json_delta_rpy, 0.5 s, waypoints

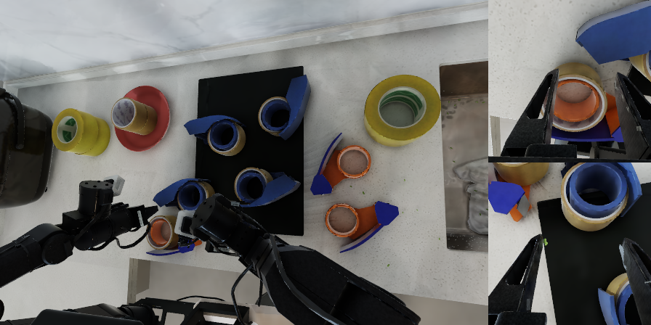R 236 93 121, 20 74 -64, 97 -26 0, 65. L 251 281 105, 20 3 -98, 13 -99 0, 45. Camera 277 -211 719, 12 34 -93, -3 -94 -34

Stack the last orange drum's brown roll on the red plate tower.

{"right": {"position": {"x": -63.6, "y": 59.7, "z": -26.2}, "rotation": {"roll": 0.4, "pitch": 0.0, "yaw": 27.5}, "grip": 0.65}, "left": {"position": {"x": 6.2, "y": 8.1, "z": 3.1}, "rotation": {"roll": -0.4, "pitch": -0.7, "yaw": -38.3}, "grip": 0.67}}
